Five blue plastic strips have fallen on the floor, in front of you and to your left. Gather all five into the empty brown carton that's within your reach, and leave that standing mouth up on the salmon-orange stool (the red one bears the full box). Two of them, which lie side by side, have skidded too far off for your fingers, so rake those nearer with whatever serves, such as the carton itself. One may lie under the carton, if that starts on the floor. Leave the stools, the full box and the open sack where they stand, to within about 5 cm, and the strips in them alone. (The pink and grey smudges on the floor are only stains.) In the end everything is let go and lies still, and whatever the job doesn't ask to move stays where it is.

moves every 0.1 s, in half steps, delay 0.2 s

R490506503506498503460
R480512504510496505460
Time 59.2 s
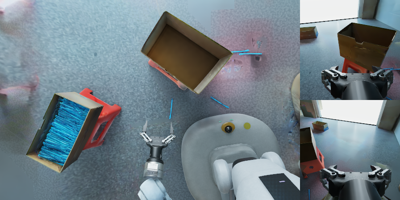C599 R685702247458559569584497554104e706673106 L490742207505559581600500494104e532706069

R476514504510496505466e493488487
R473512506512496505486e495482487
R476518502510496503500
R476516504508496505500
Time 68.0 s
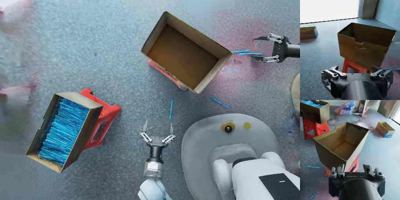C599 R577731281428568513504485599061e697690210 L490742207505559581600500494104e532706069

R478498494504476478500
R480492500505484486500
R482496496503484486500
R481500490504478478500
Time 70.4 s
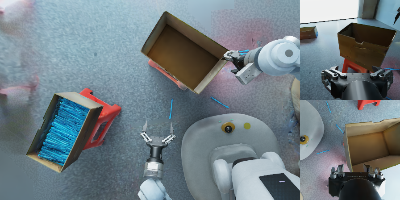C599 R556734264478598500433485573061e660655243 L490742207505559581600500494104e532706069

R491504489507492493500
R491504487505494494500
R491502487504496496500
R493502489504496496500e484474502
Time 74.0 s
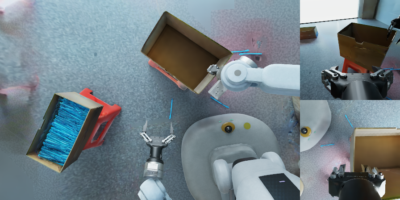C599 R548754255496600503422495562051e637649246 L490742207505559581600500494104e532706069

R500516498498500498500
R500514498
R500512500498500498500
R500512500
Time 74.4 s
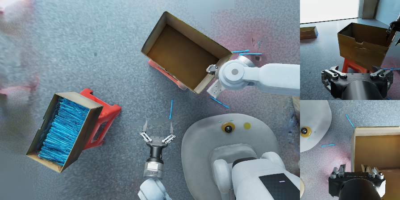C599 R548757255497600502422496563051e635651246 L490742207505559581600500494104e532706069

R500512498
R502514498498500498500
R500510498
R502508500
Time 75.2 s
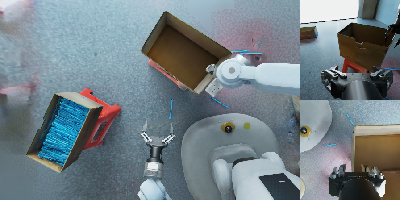C599 R548760255498600501422498563051e633653246 L490742207505559581600500494104e532706069

R500512496496500498500
R502506500
hold
R502504498
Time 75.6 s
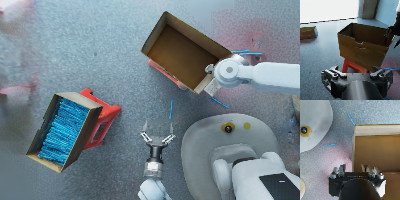C599 R548762255500600500422500563051e632655246 L490742207505559581600500494104e532706069

hold
R502502498
hold
hold
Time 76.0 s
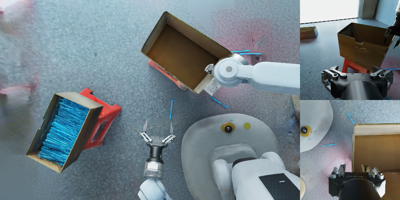C599 R548762255500600500422500563051e632655246 L490742207505559581600500494104e532706069

hold
R500500498500500500460
R500500498500500500460
R500500500500500500461
R500500500500502500480
R500500500500502500492
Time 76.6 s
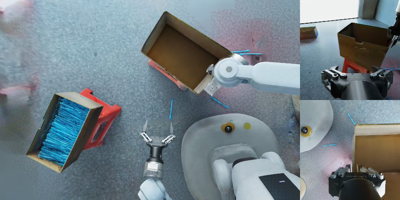C599 R548762255500600500422500563009e632655246 L490742207505559581600500494104e532706069

R502502498500500500492
R502502498500500500492
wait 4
R504490500
R504478500
R504468500
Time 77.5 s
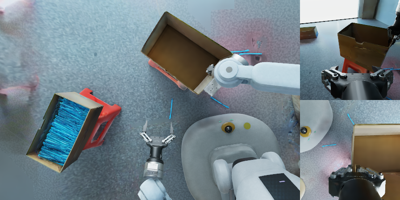C599 R548762255499600500422500563009e633655246 L490742207505559581600500494104e532706069

R500464502
R493470505
R495470508
R499466508504502502492
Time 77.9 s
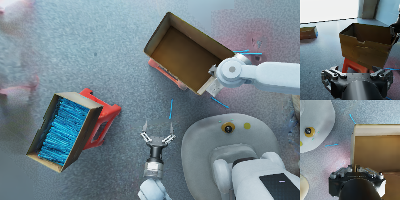C599 R550757254501600499422502563009e634652246 L490742207505559581600500494104e532706069

R501462510
R499462508
R501462508502502504492
R501462508
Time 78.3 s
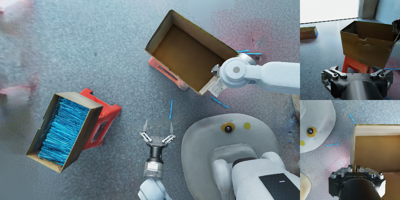C599 R553753254501600499423502564009e637649246 L490742207505559581600500494104e532706069

R499468510e508466499
R491478507e498472498
R491486511
R489490507
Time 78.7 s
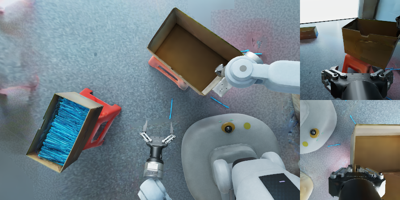C599 R555749254501600498424502566009e639646246 L490742207505559581600500494104e532706069

R487490507
R487490509
R487490509
R491492505
R494494503
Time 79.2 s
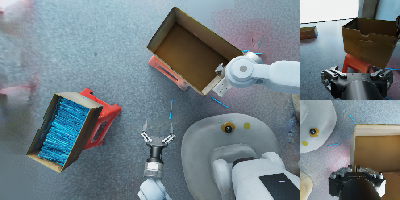C599 R554748254500600499424501565009e639645246 L490742207505559581600500494104e532706069

R496496502
hold
hold
hold
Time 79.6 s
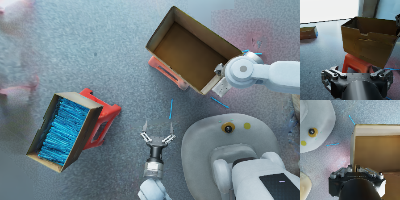C599 R553747255500600499424500565009e639644246 L490742207505559581600500494104e532706069

hold
R510494503498504498492
R522490506497506494492
R527486511495508491492
R529486513495510491492
R529486511495510493492e498468496
R529488511495510493492e496462496
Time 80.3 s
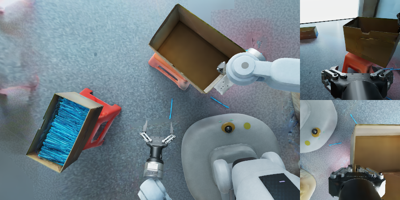C599 R557745256504600496427505568009e639641246 L490742207505559581600500494104e532706069

R529486517499508492492
R517492508499504494492
R518494506496506496492
R525494508496508496492
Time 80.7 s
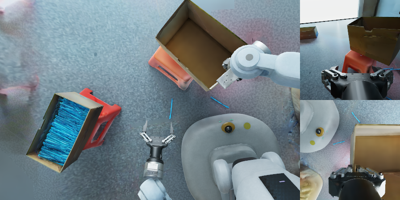C599 R562742258508600494431510571009e639636245 L490742207505559581600500494104e532706069

R529492515498510496492e507468495
R529490515498510496492e503464492
R530488519498508496492
R529490517496508498492
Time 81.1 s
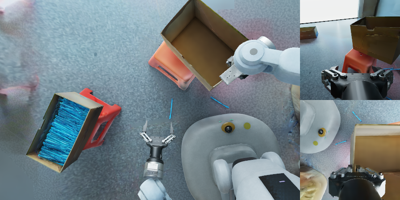C599 R566740260510599491435513575009e640633244 L490742207505559581600500494104e532706069

R531492515496510496492
R521494510498508498492e499474494
R521496510498508498492e499470492
R527494517500508496492
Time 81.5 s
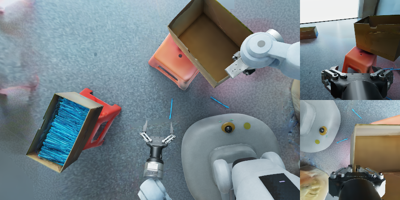C599 R570739262510599488440516578009e641630244 L490742207505559581600500494104e532706069

R529494517500510498492
R529494515498510498492
R529494515498510498492e505480494
R529494513498510498492e503476492
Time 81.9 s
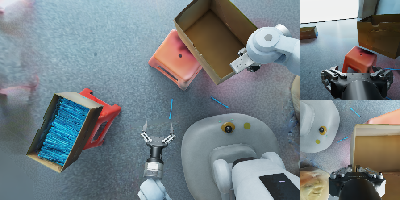C599 R574737265511599488443516581009e642627243 L490742207505559581600500494104e532706069

R530492521500508496492
R521496514498508498492
R523498512498508500492
R527498515498510500492e507484495
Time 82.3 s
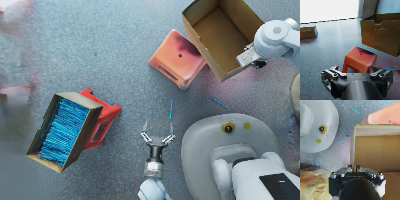C599 R579736268512598487449517584009e644623242 L490742207505559581600500494104e532706069

R531498515498510498492e505482494
R530498521500510498492
R526498519500510500492
R529498517498512498492
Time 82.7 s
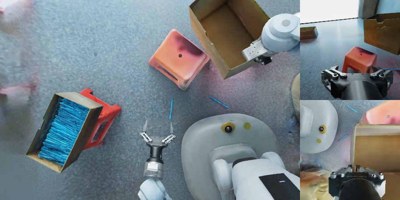C599 R584735271511598485454518587009e645621241 L490742207505559581600500494104e532706069

R529498515498510498492e503486494
R523500512498508500492e499482494
R525500516500508498492
R525504516500510498492
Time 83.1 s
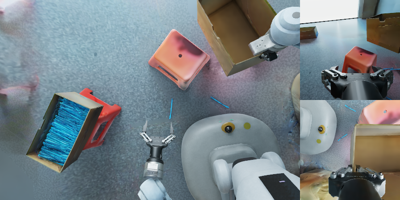C599 R589735274510598484459519589009e647621240 L490742207505559581600500494104e532706069

R526506519500512500492
R528506519500512500492
R529508517498512498492e502496498
R529508515498512498492e498494498
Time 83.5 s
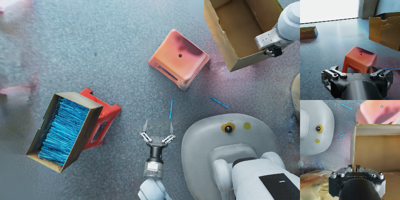C599 R592735277509598484464518591009e648620240 L490742207505559581600500494104e532706069

R528504519500510498492
R523502516500508500492
R521510514500508500492
R521518512498510500492
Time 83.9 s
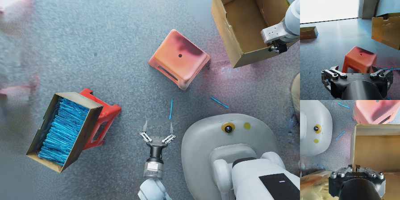C599 R597736281509598483471519594009e649620240 L490742207505559581600500494104e532706069

R523520512498510498492e496504502
R525520512500512498492e494502501
R525518514500510498492
R525516516500510498492
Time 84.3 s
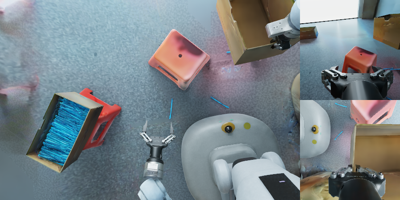C599 R600740283508598482476519595009e649621240 L490742207505559581600500494104e532706069

R525520514498510500492
R519518510498510500492
R517520508500508498492
R513526507500508498492e492508503
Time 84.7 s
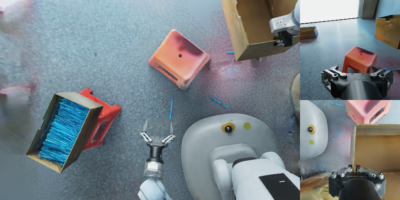C599 R605743286507598482482519597009e649623241 L490742207505559581600500494104e532706069

R516530505498508498492e491512505
R517530508500506498492
R515528507500506498492
R516528505498508498492
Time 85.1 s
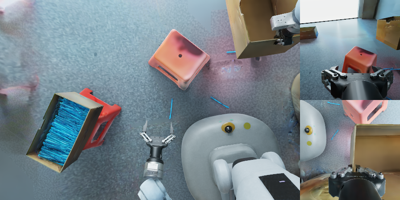C599 R606748288507598483487518597009e649626242 L490742207505559581600500494104e532706069

R515530507500508498492
R510522505500506498492
R508522501
R508528501500506498492
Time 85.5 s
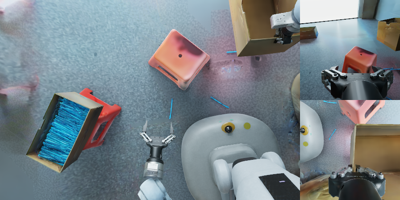C599 R608753290507598483491518598009e649629243 L490742207505559581600500494104e532706069

R508532501
R508532501500504500492
R508532503500504500492
R508532501500506498492e489514505
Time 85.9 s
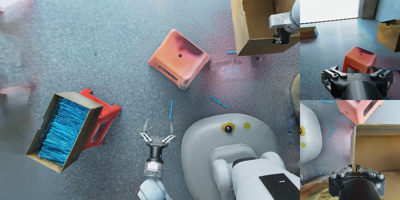C599 R609757290507598483493517598009e648632244 L490742207505559581600500494104e532706069

R508532503500506498492e488514503
R508524503
R510524503500502498492
R506528503502504498492
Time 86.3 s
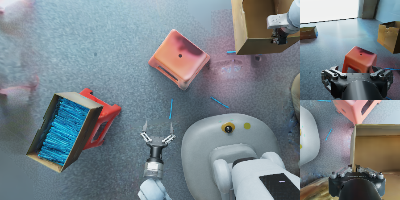C599 R610764291507598483496517598009e647636245 L490742207505559581600500494104e532706069

R506534499
R506534499500504500492
R504532500502502500492
R504530500502502500492
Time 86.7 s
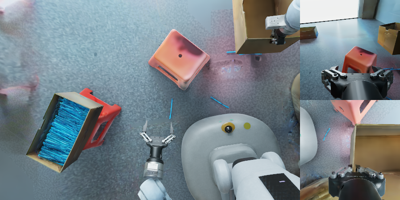C599 R610769292507599485498515599009e646639245 L490742207505559581600500494104e532706069

R504530498502504498492
R506526499
R504526500
R504528502502502500492
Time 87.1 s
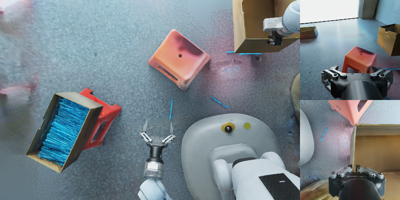C599 R611775292508599487499513599009e646643246 L490742207505559581600500494104e532706069

R504532500
R504532498502502500492
R506532499
R504530500502502500492
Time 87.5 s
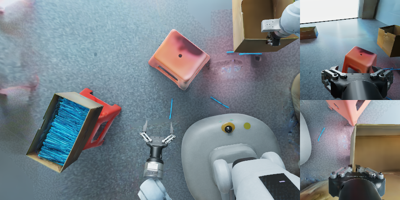C599 R611780293507599489499511599009e645647246 L490742207505559581600500494104e532706069

R504532500
R502524498502502500492
R504524500
R506528501504502500492e494512501
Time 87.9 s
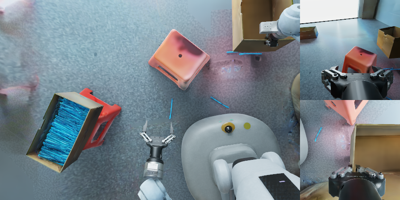C599 R611785294507599491500509600009e645650246 L490742207505559581600500494104e532706069

R508534501e494514499
R510532497502500498492
R508532499504502498492
R508532501504502500492
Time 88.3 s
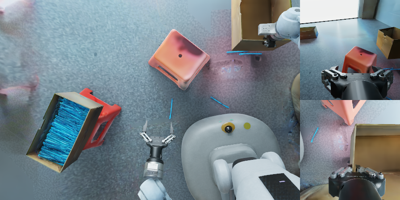C599 R611791294506600494500506600009e644653246 L490742207505559581600500494104e532706069

R508532499504502500492
R510524501
R510524501504500500492
R508528503
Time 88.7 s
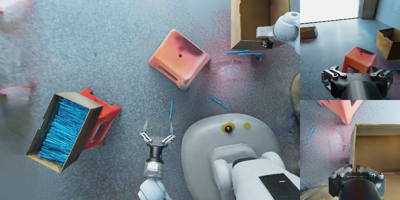C599 R612796295506600497501503600009e645657246 L490742207505559581600500494104e532706069

R510532499504500500492
R510532503506500501492
R510532503506500501492
R512532501504502500492
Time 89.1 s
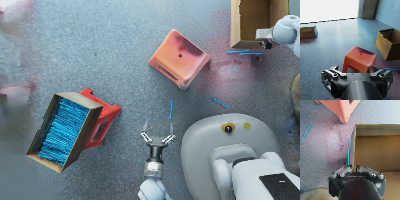C599 R612802296505600502500498600009e645660245 L490742207505559581600500494104e532706069

R512532501506502501492
R510524503
R510524499502500502492
R510526503504500502492
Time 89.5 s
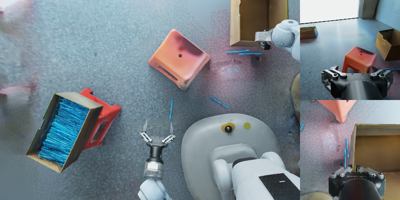C599 R613807297504600506500494600009e646664245 L490742207505559581600500494104e532706069

R514530505506500501492
R514532503506500501492
R512532503506500501492
R514532503506500501492
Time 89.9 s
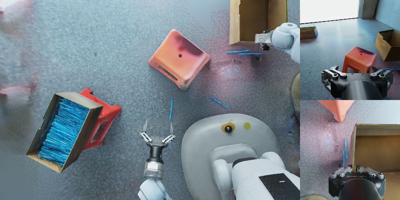C599 R614813298502599510499490599009e646668244 L490742207505559581600500494104e532706069

R514530503506500501492
R512524501
R512524503504500500492
R510528505506500501492e511528491
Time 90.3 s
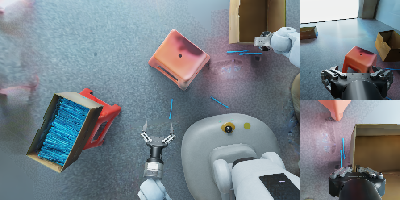C599 R615818299501599514499486599009e647673243 L490742207505559581600500494104e532706069

R510532501504500500492e509534489
R512534499504502500492
R514532505506500501492
R510530505
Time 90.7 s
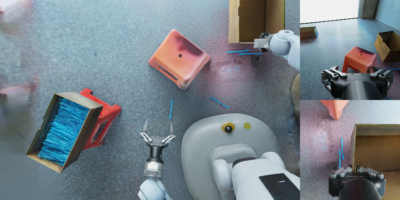C599 R616823300500598518499482598009e647678241 L490742207505559581600500494104e532706069

R508528503504500500492
R508522503
R510522499
R506522501
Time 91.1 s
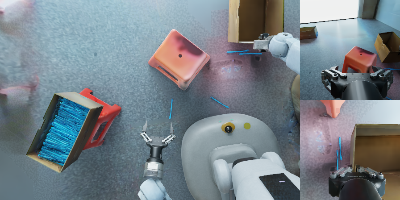C599 R617829301499598521498479598009e647683240 L490742207505559581600500494104e532706069

R506522499502500500492e503526488
R506520499e507524489
R508518499
R510516501
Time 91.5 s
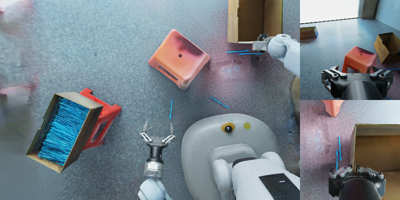C599 R617832301499598522498478598009e646686238 L490742207505559581600500494104e532706069

R506514501
R506514499
R506514499
R506514499
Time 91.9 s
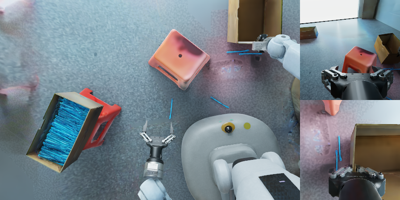C599 R617835302499598522498478598009e645690237 L490742207505559581600500494104e532706069

R506510497502500500492
R506506497e511508495
R506506497
R507510495
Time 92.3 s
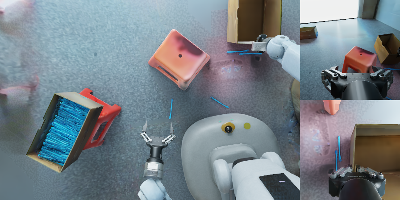C599 R617836302499597523498477597009e645691236 L490742207505559581600500494104e532706069

R508512497
R504510498
R504508498
R504510498
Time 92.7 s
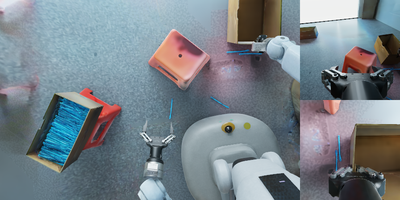C599 R618838302498597523498477597009e645693235 L490742207505559581600500494104e532706069

R504510496
R504510496
R506510497
R506510497
